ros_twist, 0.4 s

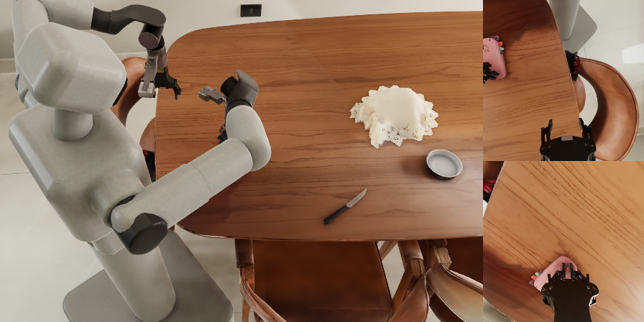R 440 89 35, -4 14 -99, 100 7 -3, 10. L 364 341 112, 0 0 -100, -71 70 0, 70. Camera -85 -644 1162, 37 46 -81, 78 -62 0

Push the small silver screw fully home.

right_twist: {linear: {x: 0.000, y: 0.001, z: 0.011}, angular: {x: -0.01, y: -0.01, z: 0.00}}
right_gripper: {position: 0.007}
left_twist: {linear: {x: 0.000, y: 0.000, z: 0.000}, angular: {x: 0.00, y: 0.00, z: 0.00}}
left_gripper: {position: 0.070}
